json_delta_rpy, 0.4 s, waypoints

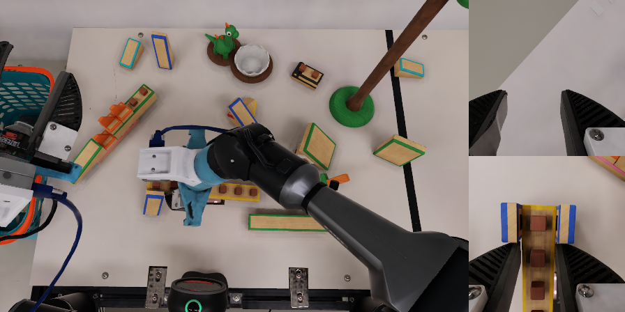R 236 96 86, -3 53 -85, 100 1 -3, 31. L 301 193 382, 93 -34 15, -12 -66 -74, 49. Camera 117 -22 690, 28 1 -96, 1 -100 0

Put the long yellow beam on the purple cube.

{"right": {"position": {"x": 1.0, "y": 5.5, "z": 5.9}, "rotation": {"roll": 1.2, "pitch": -1.9, "yaw": 0.3}, "grip": 0.00}, "left": {"position": {"x": 5.3, "y": 4.6, "z": -8.9}, "rotation": {"roll": 0.7, "pitch": 1.6, "yaw": 1.3}}}
